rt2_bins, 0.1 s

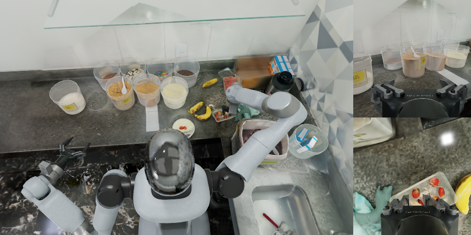R 502 -378 207, 15 -5 -99, 26 97 -1, 30. L 301 462 371, 89 -38 -26, -40 -92 -1, 102. Camera -187 -7 1390, 50 -3 -86, -6 -100 0

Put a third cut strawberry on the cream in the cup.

0 128 128 123 129 128 128 185 128 128 128 128 128 128 0
